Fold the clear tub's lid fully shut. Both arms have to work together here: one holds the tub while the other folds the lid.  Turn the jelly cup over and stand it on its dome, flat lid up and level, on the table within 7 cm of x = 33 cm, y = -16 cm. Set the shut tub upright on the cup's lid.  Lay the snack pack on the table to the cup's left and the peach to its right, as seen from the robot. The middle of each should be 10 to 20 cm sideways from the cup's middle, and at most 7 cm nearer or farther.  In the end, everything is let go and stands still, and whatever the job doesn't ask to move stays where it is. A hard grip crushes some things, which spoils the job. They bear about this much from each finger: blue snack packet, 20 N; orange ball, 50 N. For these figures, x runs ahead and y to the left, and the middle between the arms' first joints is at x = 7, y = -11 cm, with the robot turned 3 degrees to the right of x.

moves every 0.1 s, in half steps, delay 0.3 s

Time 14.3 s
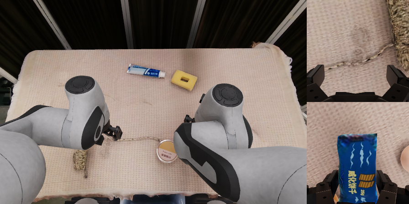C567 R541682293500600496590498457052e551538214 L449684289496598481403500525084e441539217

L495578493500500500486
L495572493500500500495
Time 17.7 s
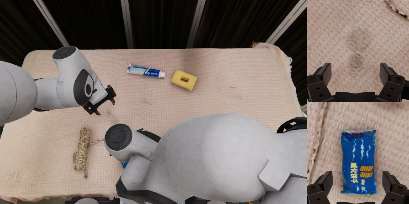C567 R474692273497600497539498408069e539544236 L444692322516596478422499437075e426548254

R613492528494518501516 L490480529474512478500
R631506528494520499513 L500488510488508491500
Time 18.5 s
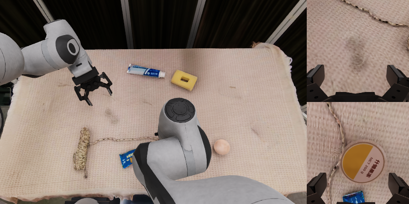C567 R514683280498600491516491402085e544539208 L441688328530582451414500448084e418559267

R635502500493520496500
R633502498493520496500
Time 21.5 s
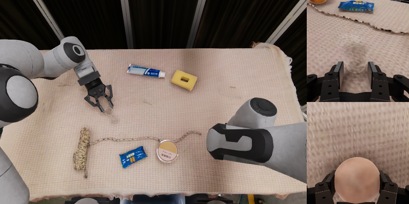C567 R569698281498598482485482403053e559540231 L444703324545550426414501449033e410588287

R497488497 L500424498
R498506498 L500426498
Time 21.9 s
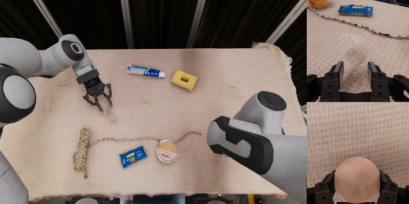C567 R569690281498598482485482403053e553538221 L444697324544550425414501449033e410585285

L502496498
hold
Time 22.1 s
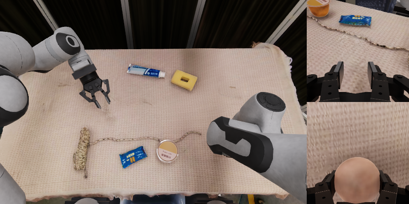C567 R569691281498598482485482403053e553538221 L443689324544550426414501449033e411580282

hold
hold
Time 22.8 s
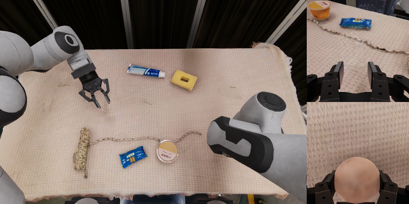C567 R569690281498598482485482403053e553538221 L444688324545550426414501449033e411578282

R411518506 L592488440510450508490
R429522505 L599484439509448506490
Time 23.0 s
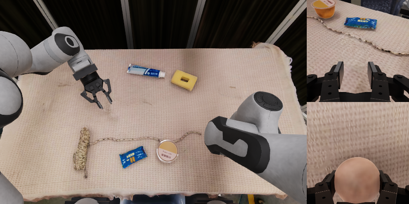C567 R563691281498598481485481403053e552539221 L449687322550553432419500441033e412572277

R466532505 L603486440504446501490
R485540505 L601486440501446496490
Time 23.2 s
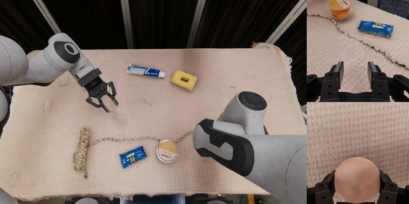C567 R553692281498598481486481403053e551539223 L458686316560556443431500427033e414563270

R500534502 L596486445500448492490
R502524502 L591484446500450490490
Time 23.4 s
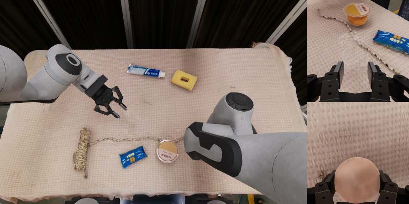C567 R549695282498598481486481403053e552539227 L469684310569558457447501415033e418555262

R499510504502500500533 L572486460498462489490
R498504502502500500533 L550492474498474491490
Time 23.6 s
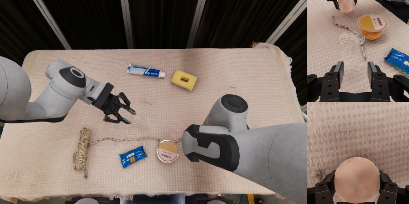C567 R549699282497598481485481403053e554540232 L479683305578555471464501407033e422550255

R498502500500502500533 L522496492499488496490
R498502500500500500524 L508498500
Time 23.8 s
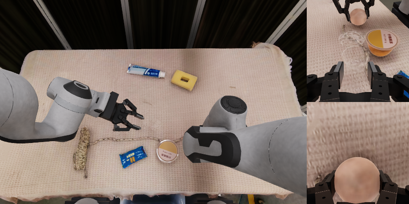C567 R549700282498598482485482403053e555541234 L488681299584552483479501402033e426547251

R500498500500500500515
R500494502500500500506
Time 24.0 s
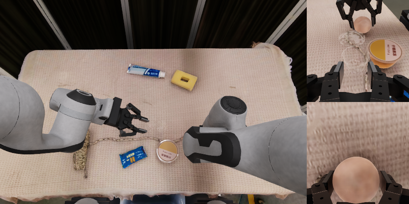C567 R549700282497598482485482403070e555541234 L490681298586550487484501401033e427546249

R500462508
R499434512
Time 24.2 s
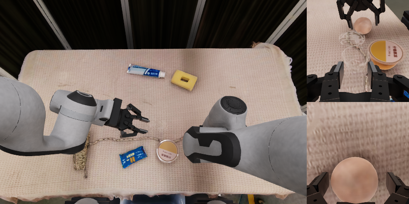C567 R549700282497598482485482403082e555541234 L490681298585550487484501401033e428545249

R486426519498492512500
R473442521493486523500
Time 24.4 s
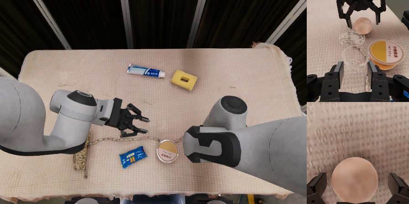C567 R549699282497598482485482403085e554540232 L490681298585550487484501401033e428545248

R454474533488478547460
R444488541487468561460
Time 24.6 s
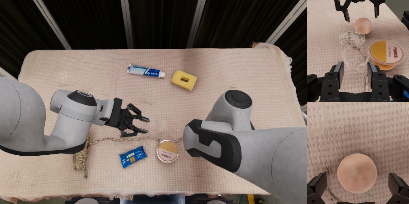C567 R548689285496598482488482402085e551539223 L491681298585550487484501401033e428545248

R429496546489466571460
R430494549493468570460
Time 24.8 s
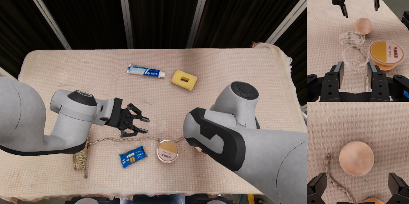C567 R545685287484596477499477403081e552539223 L491680298585550487484501401033e428545248

R430488551497470573460
R432488549501472574460
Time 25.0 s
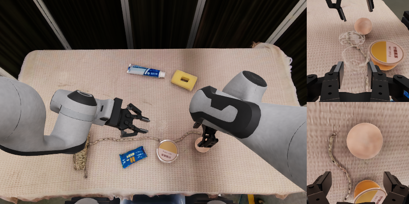C567 R539685290468590472513475404067e555540230 L491680298585550487484501401033e428545248

R444492541503480564460
R454494535503486552468
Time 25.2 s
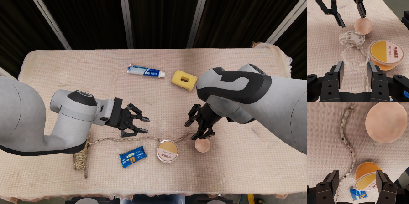C567 R530684296446576463535481408042e561544244 L491680298585550487484501401033e428545248

R472494519502492529478
R483498511499496514488
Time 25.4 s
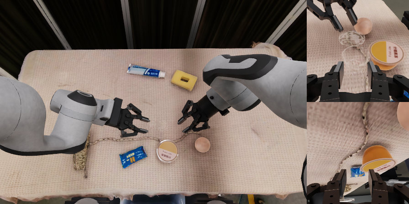C567 R525683300434564460544490411027e565548251 L491680298585550487484501401033e428545248

R496500501
hold
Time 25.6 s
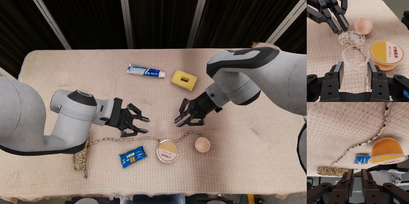C567 R520682304426551457549499413003e569553259 L491680298585550487484501401033e428545248

hold
hold
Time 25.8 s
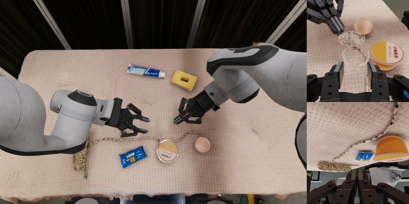C567 R520682304425551457550500413001e569554260 L491680298585550487484501401033e428545248

hold
hold
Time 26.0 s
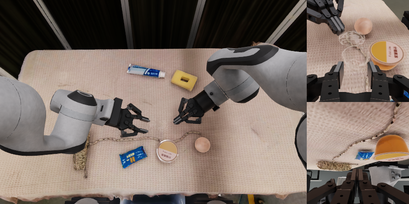C567 R520682304425550457550500413001e569554260 L491680299585550487484501401033e428545248

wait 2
R489500494
R478502487
R460498477
R452492474
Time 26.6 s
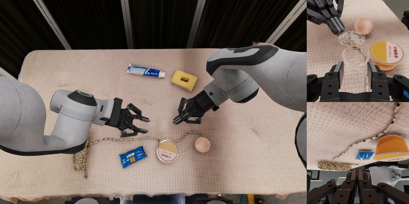C567 R520682304425550457550500413001e569554260 L491680299585550487484501401033e428545248

R465470480
R485454493
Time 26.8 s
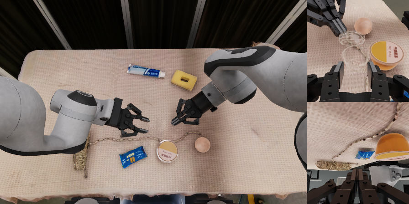C567 R517683302425550456550500414001e569554260 L491680299585550487484501401033e428545248

R490444500
R480446498
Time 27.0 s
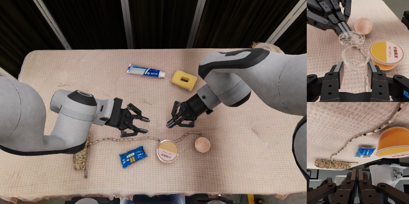C567 R512681300425550456551500414001e567552258 L491680299585550487484501401033e428545248

R462462494
R454470494
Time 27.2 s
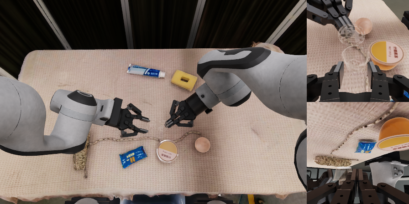C567 R511676300425550457550500414001e565550254 L491680299585550487484501401033e428545248

R449488497
R449500499
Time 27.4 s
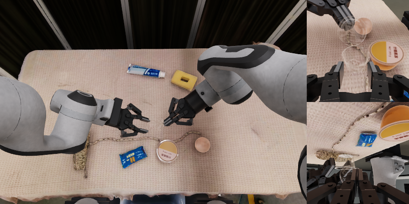C567 R507670299425550457550500414001e562547250 L491680299585550487484501401033e428545248

R457514499
R467520499
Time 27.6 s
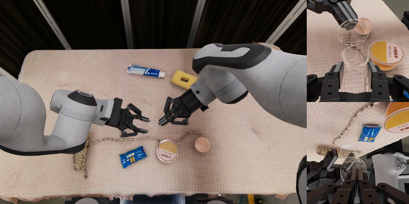C567 R502668299425550456550500414001e561547249 L491680299585550487484501401033e428545248

R479524502
R485522503
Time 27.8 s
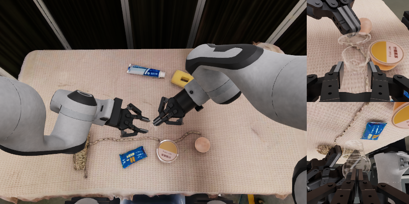C567 R499669299425550456550500414001e560547250 L491680299585550487484501401033e428545248

R491514502
R496506501
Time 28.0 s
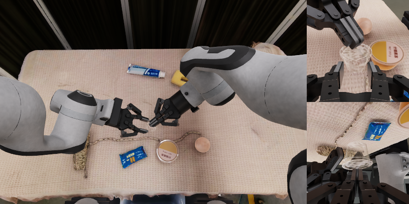C567 R495672299425550456550500414001e559548252 L491680299585550487484501401033e428545248

R498500500
R500498500
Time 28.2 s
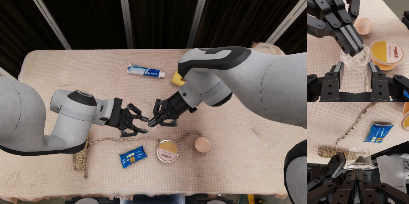C567 R495673299425550456550500414001e560549253 L490681299585551487484501401033e428545248

R510480508
R522462513
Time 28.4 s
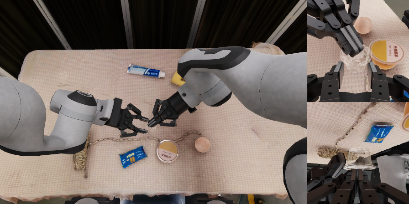C567 R495674299425550456550500414001e560549254 L490681299585551487484501401033e428545248

R555450530
R578452539 L496504501
R564470534
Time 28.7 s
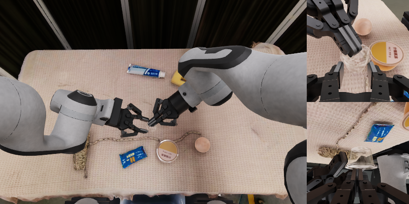C567 R495672300425550457550500413001e560548252 L491680298586550487484501401033e428545248

R535484518
R504498501
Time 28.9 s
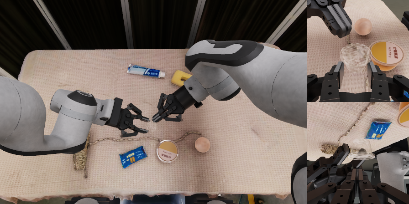C567 R504665305425551457550500413001e561547250 L491680299585550487484501401033e428545248

hold
hold
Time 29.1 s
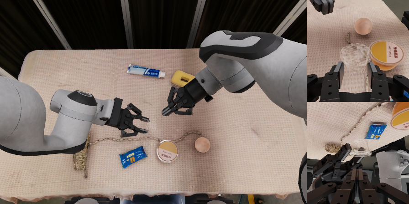C567 R508664307425550457550500413001e563547250 L491680298585550487484501401033e428545248

hold
hold
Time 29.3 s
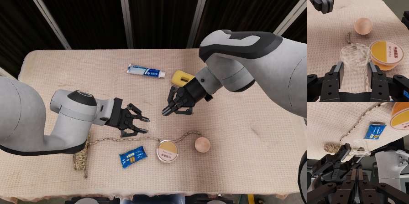C567 R508663307425550457550500413001e563547250 L491680299585550487484501401033e428545248

hold
R513492507 L506504489500506500490
R525486516 L515506479500510500490
R560474535502500500540 L538512457500522502490
R584466548500500500540 L554516440502532502490
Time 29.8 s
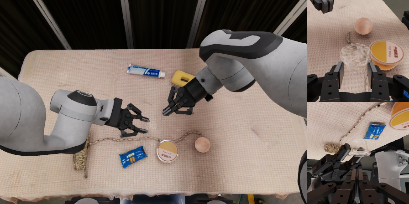C567 R509663307425550457550500413001e563547250 L490681298585551486484501401033e428546249

R604458559500500500540 L564522432500536502490
R607456564498500502540 L563522434500536500490
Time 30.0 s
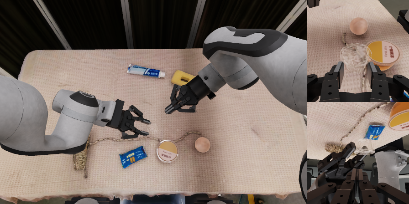C567 R512662309425551457550500413003e564547250 L492681295584550482478501402033e428546250

R600458560498500500540 L545522452498526498490
R594460557498498500540 L531520468498518498490
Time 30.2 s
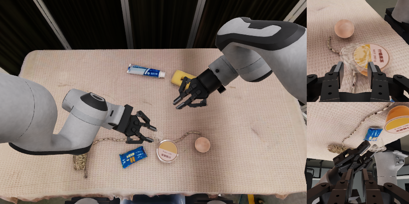C567 R522658315425551458550501413018e566548251 L499683288581551471466501406033e430547251

R567474541500498500540 L511522488500508500490
R543482528500498502534 L505526497
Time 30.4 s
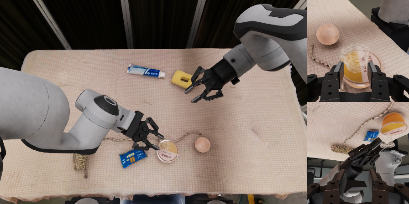C567 R536652323425551458549500413042e571550254 L506686280576551460453501412033e431549256

R514496509500500502525 L502518502
R503498503500500500516 L502510500
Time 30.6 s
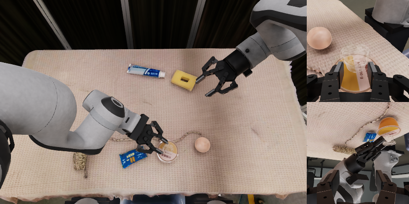C567 R543649327425551458550500413056e573552256 L507688278575550457450501413033e431551258

R498500500500500500506 L500502502500500500525
L500500502500500500525
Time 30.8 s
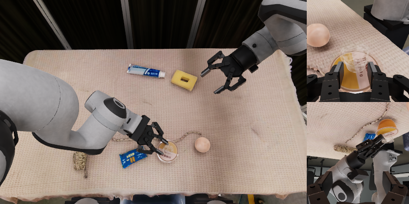C567 R546648329425551457550501413074e575553257 L507690278575551457450501414033e431552260

L500500500500500500525
L502500500500500500518
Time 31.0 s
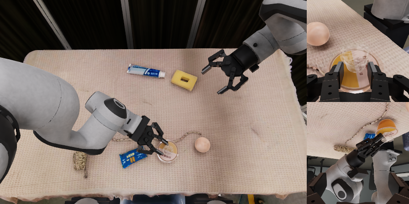C567 R546648329425550457550501413085e575553258 L507691278575550457450501413033e431553261

L500498500500500500509
L498496502
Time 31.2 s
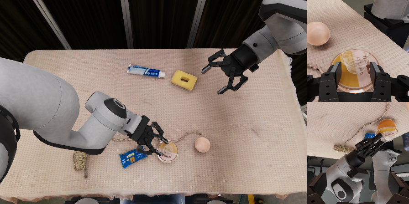C567 R546648329425551457550501413085e575553258 L507691278575550457450501413048e431553261

L481482512
L465468521
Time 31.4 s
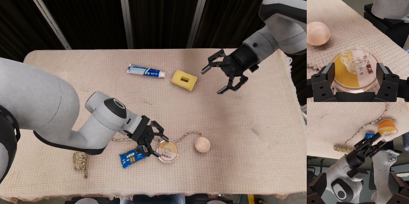C567 R546648329425550457550501413085e575553258 L507691278575550457450501413058e431553261

L451446528
L448436526
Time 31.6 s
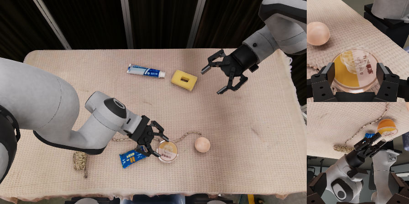C567 R546648329425550457550501414085e575553258 L506690279575550457450501413057e430552260

L446422525500502500527
L443412529500502500527
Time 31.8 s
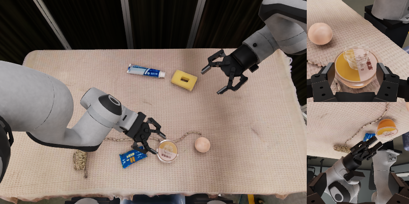C567 R546648329425550457550501413085e575553258 L503687281575550458450502413057e430550257

L452424525498500500524
L466444517498500500516
